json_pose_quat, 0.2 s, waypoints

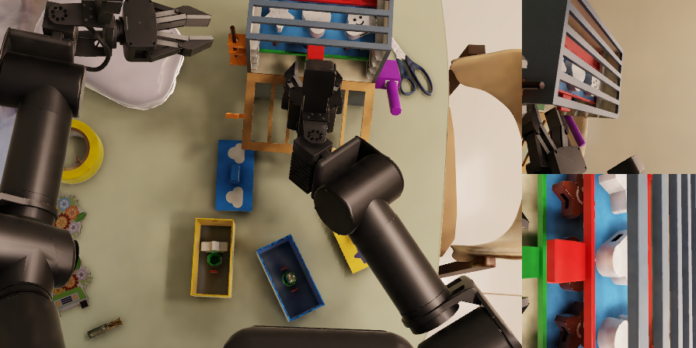R 576 -22 161, 87 -3 -50, -3 -100 0, 53. L 591 162 272, 17 -95 -26, -98 -18 0, 29. Camera 163 45 1168, 22 1 -97, 5 -100 0
{"right": {"position": [0.576, -0.022, 0.161], "rotation": [0.008, 0.866, -0.015, 0.500], "gripper": 0.053}, "left": {"position": [0.591, 0.162, 0.272], "rotation": [0.390, 0.610, -0.508, 0.467], "gripper": 0.029}}

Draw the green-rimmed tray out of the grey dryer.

{"right": {"position": [0.592, -0.023, 0.154], "rotation": [0.009, 0.865, -0.015, 0.501], "gripper": 0.013}, "left": {"gripper": 0.030}}
